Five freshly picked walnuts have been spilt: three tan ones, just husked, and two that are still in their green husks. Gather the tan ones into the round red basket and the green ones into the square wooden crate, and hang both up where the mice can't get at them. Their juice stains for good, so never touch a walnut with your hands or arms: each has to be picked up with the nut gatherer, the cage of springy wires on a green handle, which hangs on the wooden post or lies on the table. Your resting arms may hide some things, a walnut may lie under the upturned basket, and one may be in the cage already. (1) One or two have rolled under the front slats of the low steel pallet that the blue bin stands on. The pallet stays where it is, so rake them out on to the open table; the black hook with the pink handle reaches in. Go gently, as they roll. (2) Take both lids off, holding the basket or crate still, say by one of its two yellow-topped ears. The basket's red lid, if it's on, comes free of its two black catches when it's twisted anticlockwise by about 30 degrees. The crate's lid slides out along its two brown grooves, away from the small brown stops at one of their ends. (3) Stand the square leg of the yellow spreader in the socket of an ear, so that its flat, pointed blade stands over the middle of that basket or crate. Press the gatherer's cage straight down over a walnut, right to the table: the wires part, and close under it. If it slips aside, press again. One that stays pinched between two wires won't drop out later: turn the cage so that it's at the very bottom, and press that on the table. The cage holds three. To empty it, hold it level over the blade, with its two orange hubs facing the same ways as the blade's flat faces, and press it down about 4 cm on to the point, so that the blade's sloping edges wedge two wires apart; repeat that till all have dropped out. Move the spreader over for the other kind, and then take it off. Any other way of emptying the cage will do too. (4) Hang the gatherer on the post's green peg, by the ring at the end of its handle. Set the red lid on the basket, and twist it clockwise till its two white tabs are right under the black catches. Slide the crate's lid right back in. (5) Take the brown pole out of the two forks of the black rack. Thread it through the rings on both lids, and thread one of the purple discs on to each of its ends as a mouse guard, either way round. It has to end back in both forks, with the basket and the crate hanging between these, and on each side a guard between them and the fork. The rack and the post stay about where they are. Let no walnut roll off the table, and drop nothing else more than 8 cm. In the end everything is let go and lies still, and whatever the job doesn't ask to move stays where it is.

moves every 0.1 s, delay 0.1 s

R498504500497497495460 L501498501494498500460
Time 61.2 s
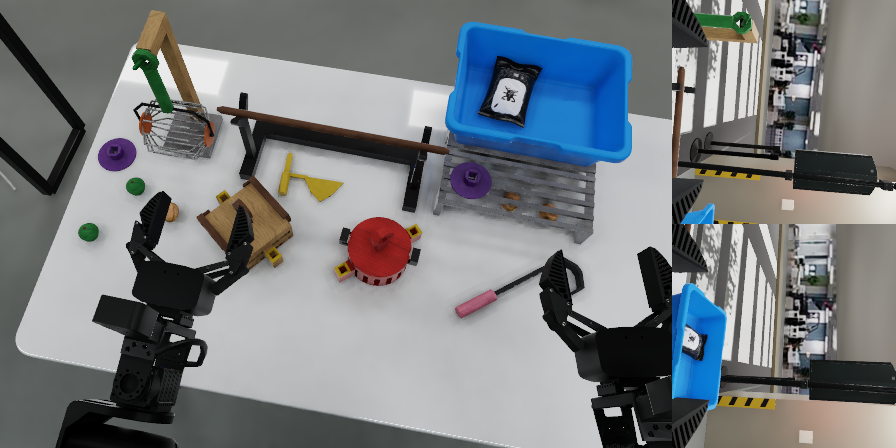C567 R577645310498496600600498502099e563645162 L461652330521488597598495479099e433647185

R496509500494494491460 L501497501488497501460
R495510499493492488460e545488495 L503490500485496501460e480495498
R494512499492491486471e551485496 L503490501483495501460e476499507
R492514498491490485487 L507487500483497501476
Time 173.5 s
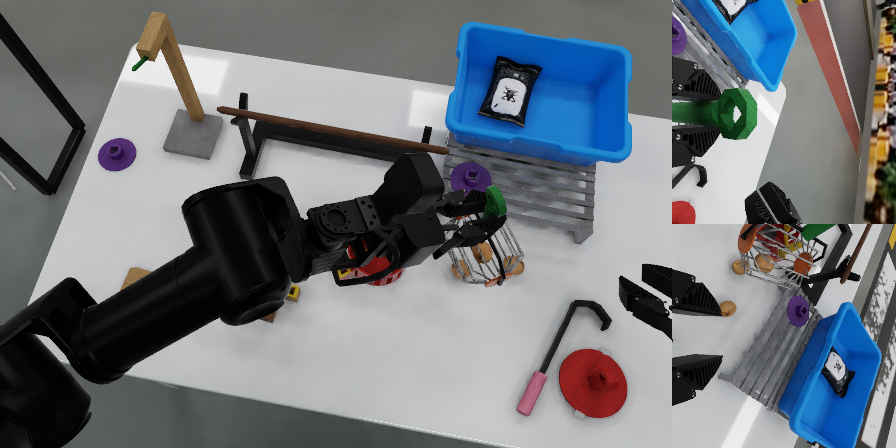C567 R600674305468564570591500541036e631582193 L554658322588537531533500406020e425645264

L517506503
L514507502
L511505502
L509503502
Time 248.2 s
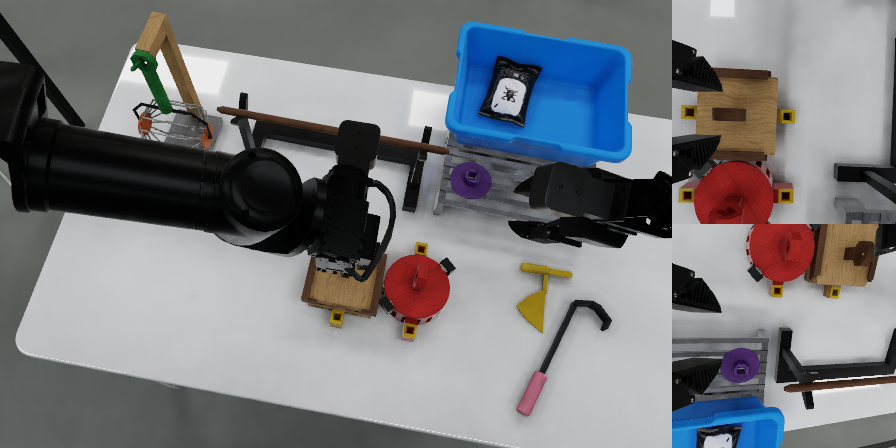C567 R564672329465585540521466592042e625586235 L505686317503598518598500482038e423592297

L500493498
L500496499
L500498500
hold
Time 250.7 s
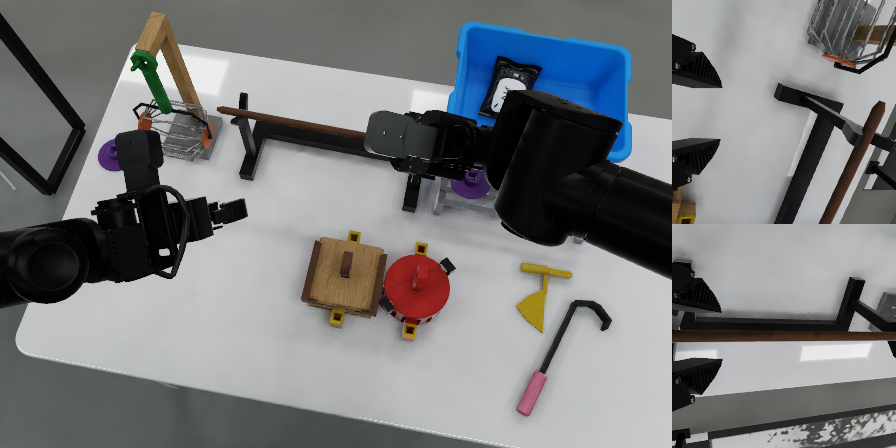C567 R525679360468578553519450585042e596598266 L458696343532577555593464496044e382598265

L464511516506494500500e495507489
L478509507503497500500
L478508509503497502500
L474507515505497502500
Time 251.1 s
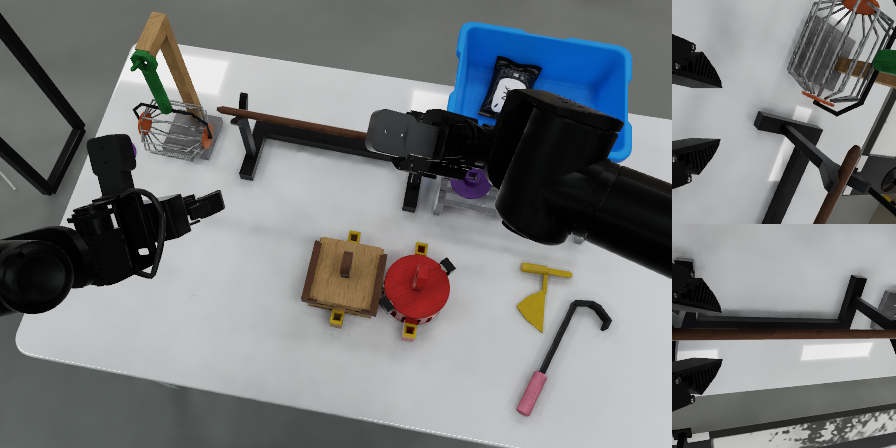C567 R525679360468578553519450585042e596598266 L447699348528573562594465499044e381599262

L467510517506496503500
L478508509503497502500
L480508508502497503500
L474508513504497504500
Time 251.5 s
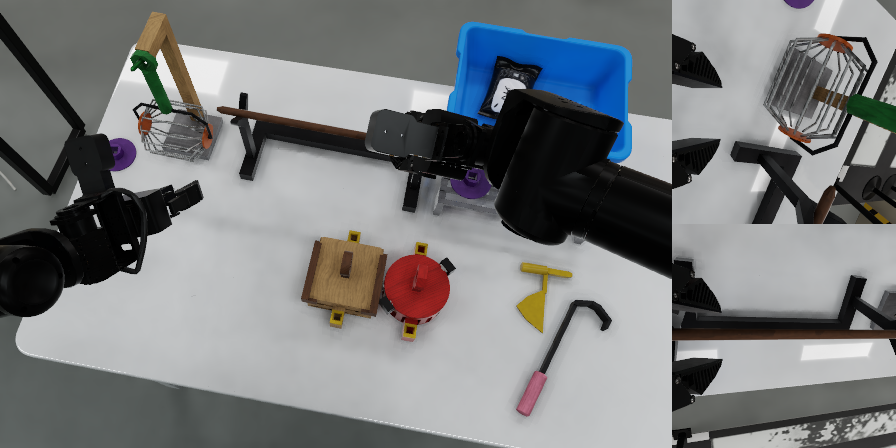C567 R525678360468578553519450585042e596598266 L437701353522570568595468502044e381600262

L467510515505497505500
L479508509502498503500
L480508509502498504500
L474508513503498506500
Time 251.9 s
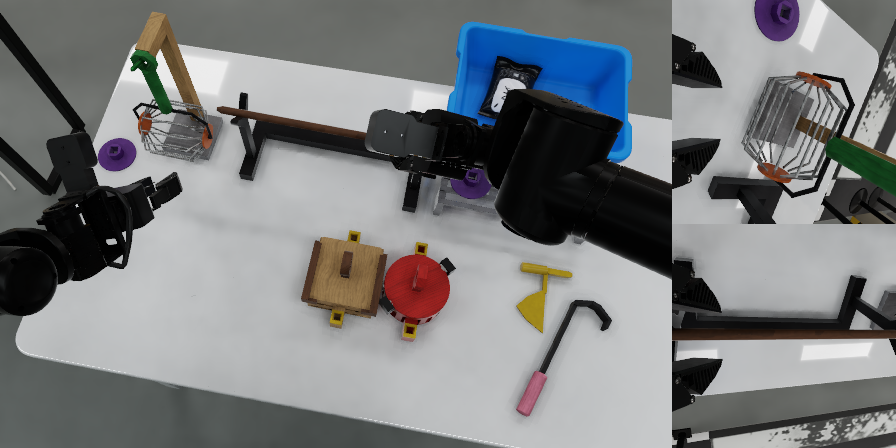C567 R525678360468578553519450585042e596598266 L427704358516568572596474504044e382602263

L467510515503498507500
L479507510502499505500
L480507510501499505500e502508500
L474509513501499507500e504510501
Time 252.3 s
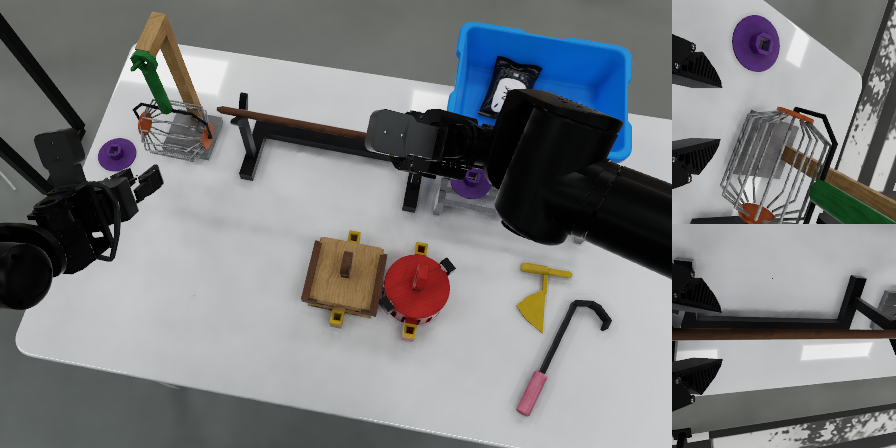C567 R525678360468578553519450585042e596598266 L417707363509566574598481504044e383604264

L468509515502498508500
L479507510501499506500
L484505508501499505500
L484505507501500505500
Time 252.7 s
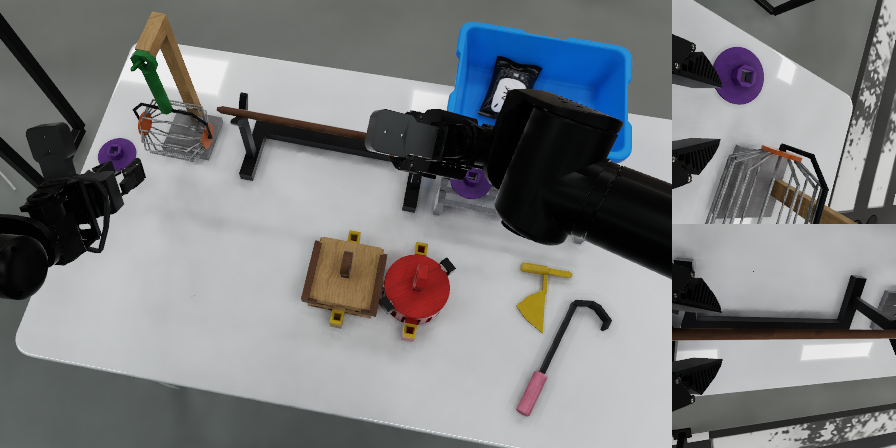C567 R525678360468578553519450585042e596598266 L407709368502565576599490506044e385606265

L484506506500500505500
L487505505500499504500
L491504505
L492503504500500502500
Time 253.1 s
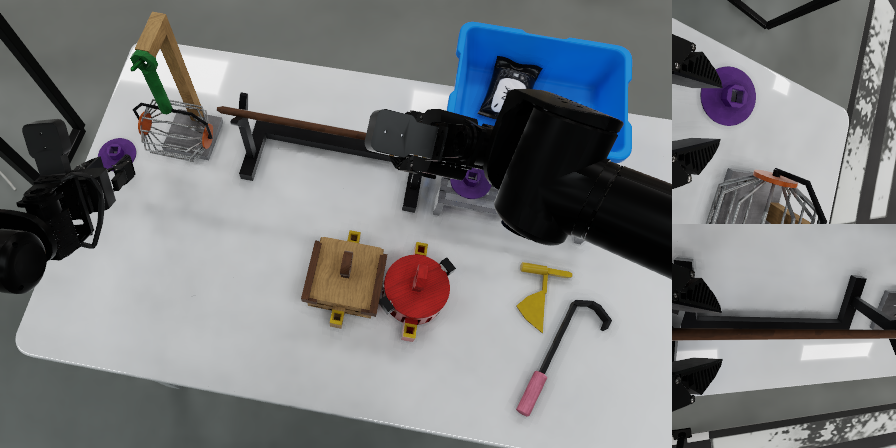C567 R525678360468578553519450585042e596598266 L402711371498565576600495507044e386608266

L492503502500500503500
L494504502
L494503503500500502500
L493503502
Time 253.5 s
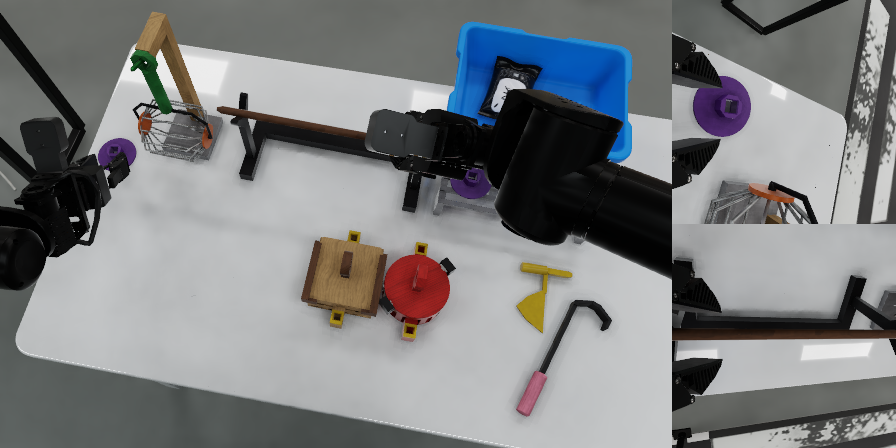C567 R525678360468578553519450585042e596598266 L399711372495564576600498507044e387608267

L497503501
L499503500
L501503499
L500502498
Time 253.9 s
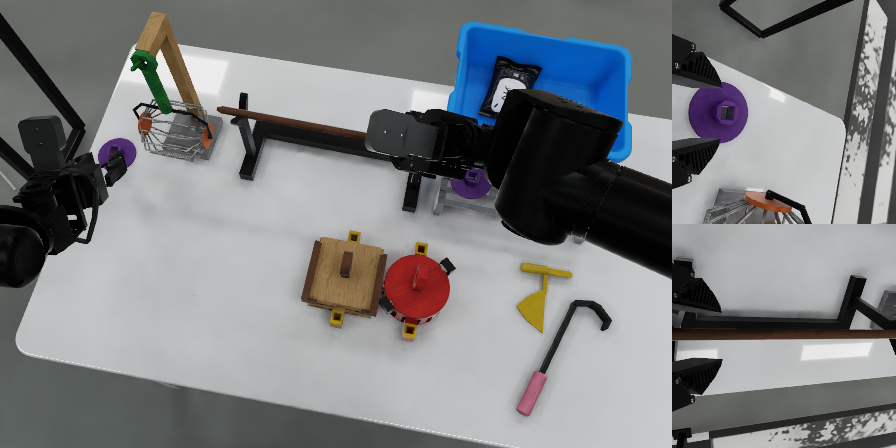C567 R525678360468578553519450585042e596598266 L398712373495564577600499507044e388609268

L501502499
L501502499
L501502499
hold
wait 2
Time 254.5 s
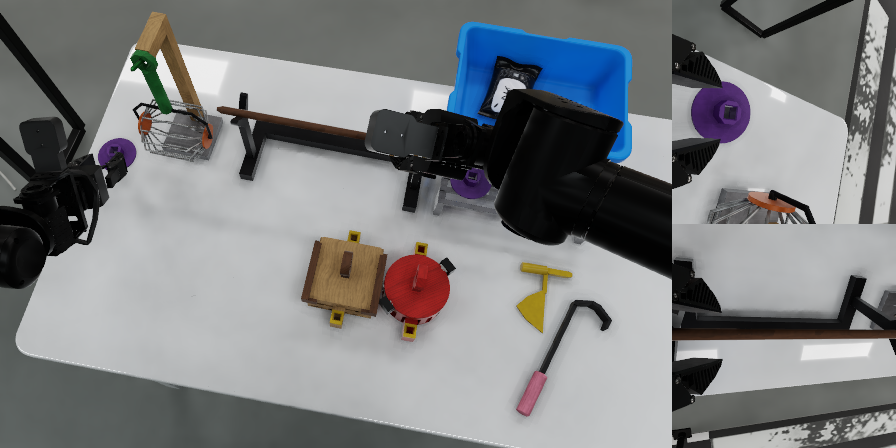C567 R525678360468578553519450585042e595599267 L398712373495564576600499507044e389610268

hold
R496508505 L499506507501501501500
R493516510 L498512515
R493521510 L497515518500502501500
R496522511 L495514518
R497518509 L494511515
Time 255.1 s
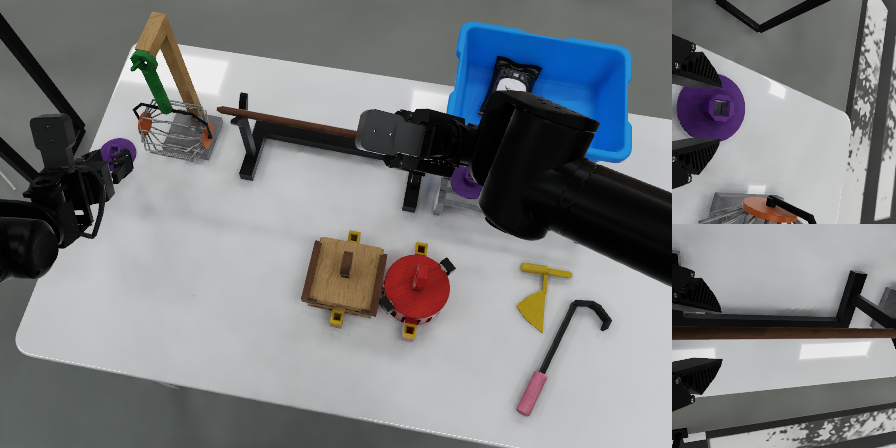C567 R522685365467578554519450584042e590602269 L398718379497564577600500504044e394614272

R498514506 L496508511501501500500
R501508503500500499460 L497504506501501500470
R501504500500499499460 L496501502500499501470
R501502499500500500469 L499499501500499500477
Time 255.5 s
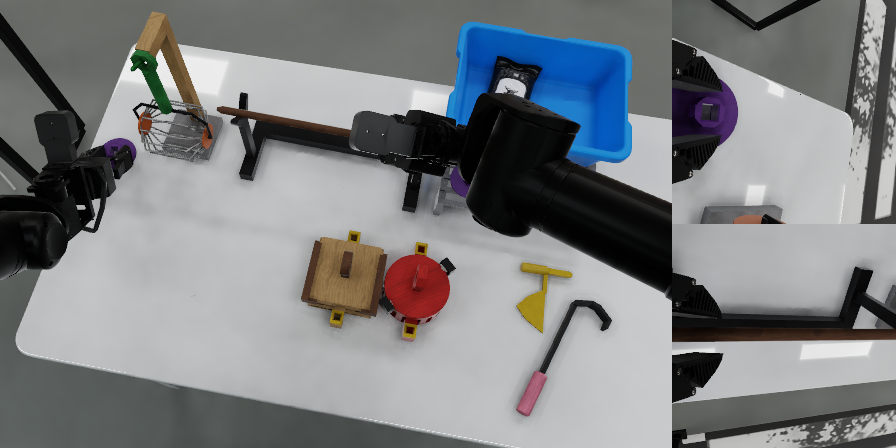C567 R521688367468578554518450584012e587604270 L397721382497564577600500504026e399618274

R501501499500500500488 L501498501500500500489
R501501499500500500489 L501498501500500500489
R501501499499500500489 L501499501500500500489
R501491499 L499488501
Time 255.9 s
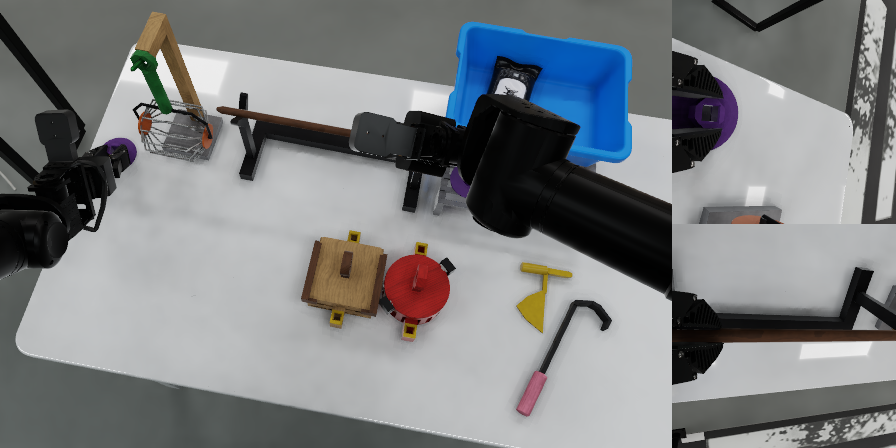C567 R521688367468578554518450584013e587603270 L397720382497564577600500504026e398616274

R501481499 L500477501
R500474501 L500468502
R500472502 L504467500
R500482501 L504479500
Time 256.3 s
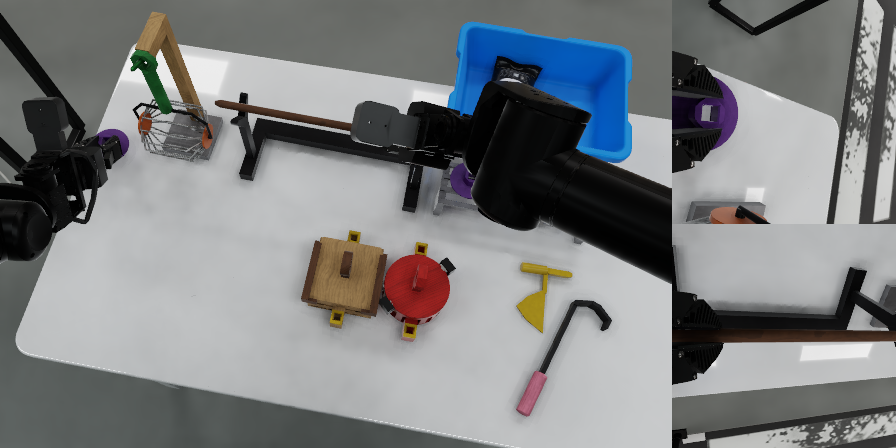C567 R521680366468579553518450585013e589600270 L396709382496564577600501504026e393611272

R500492501 L504493501
R500500500 L503501499
Re500505499
hold
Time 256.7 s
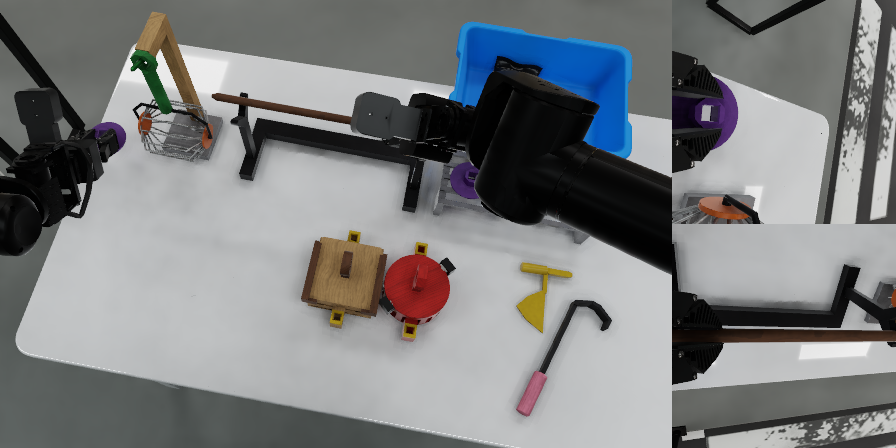C567 R521678367468578553518450585013e589599270 L397707382497564577600500504026e390608271

hold
hold
hold
hold
hold
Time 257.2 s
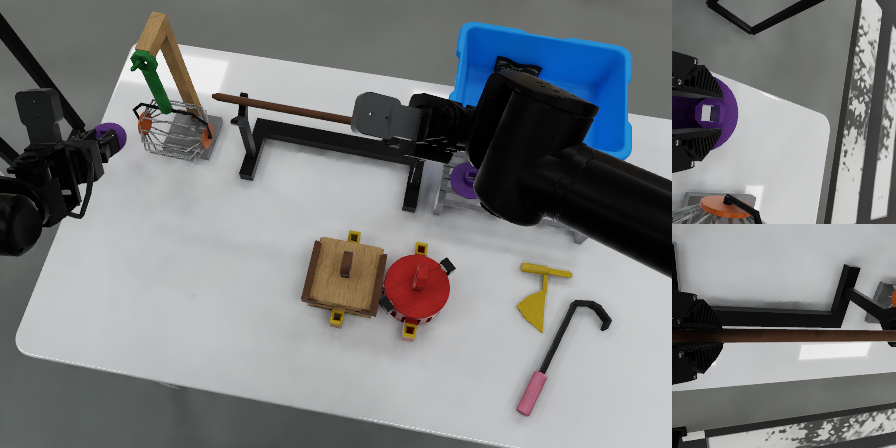C567 R521678367467578553518450585013e590600269 L397708382497564577600500504026e390608271

hold
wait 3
R511493492498500500490 L502499493500501495490
R521485484496500501490 L504499487499501491490
R520483487497500501490 L500499487499500492490
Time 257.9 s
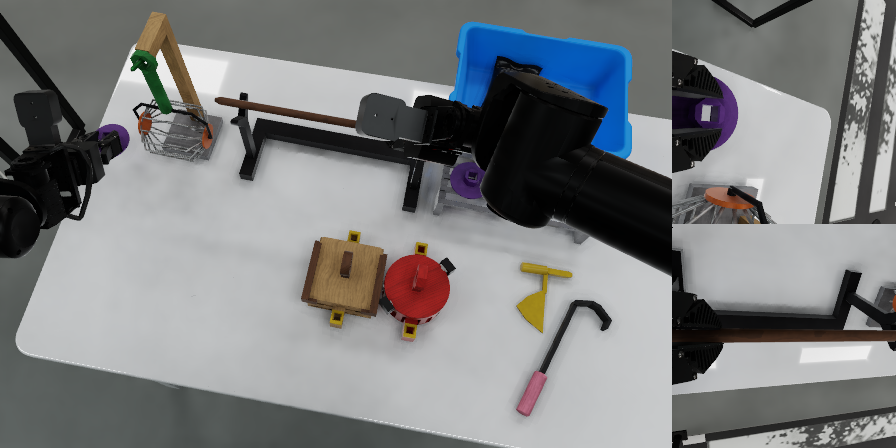C567 R526676363467580550519453586013e594598268 L398708379502565576600494503026e389607270

R518487484496499501490 L503498487500501491490
R522490479494499501490 L504497485500501489490
R528490480495500501490 L501498482499501489490
R517493486497500501490 L502498489499501493490
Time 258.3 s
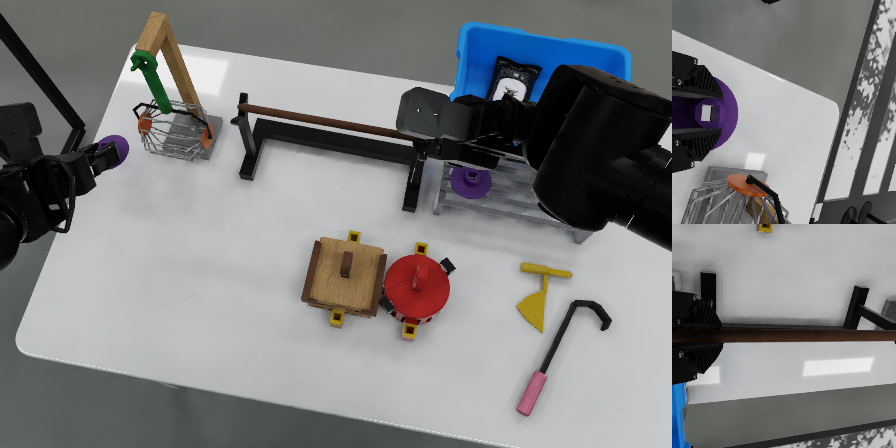C567 R535672356466583545519460589013e603594262 L400707373513564575598479501026e385606265

R517497485496500501490 L502499489500500493490
R522499480494499501490 L505497486500501489490
R530500479494500501490e520500480 L501499482499501489490
R519500486496500501490e513502486 L499499489499500493490
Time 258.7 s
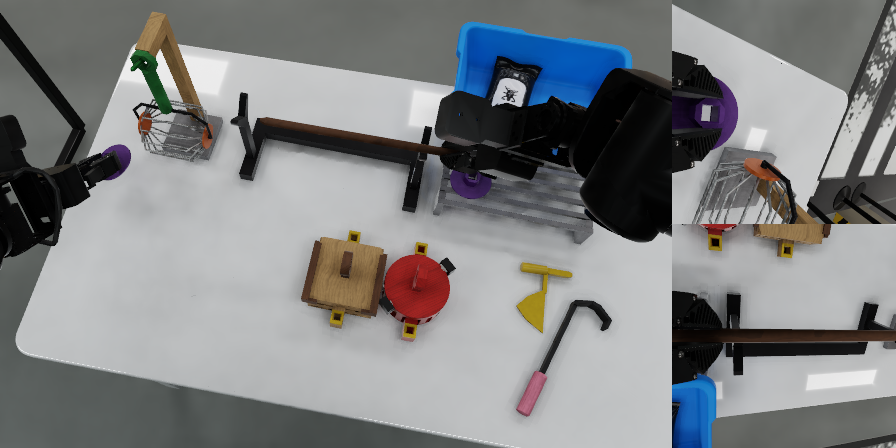C567 R545671348465586538519467592013e610592256 L401706368522562575594466500026e382604262

R517500485496500502490 L502499488499501492490
R522499480495499502490 L504497486499501490490
R530499479494500501490 L501499483499500490490
R518500486496500501490 L502499488500501492490
